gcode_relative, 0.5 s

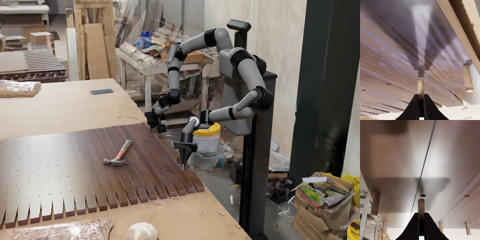R 370 -244 54, 8 -54 -84, 99 14 1, 4. L 365 247 55, 30 50 -81, -87 50 -1, 4. Camera 902 1708 826, -31 -89 -34, -94 34 0

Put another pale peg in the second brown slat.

T1 G91 G1 X0.2 Y-0.1 Z-0.8 A-0.5 B0.0 C0.4 S0.6
T2 G91 G1 X-1.5 Y0.8 Z-5.9 A0.4 B0.9 C-1.9 S1.2
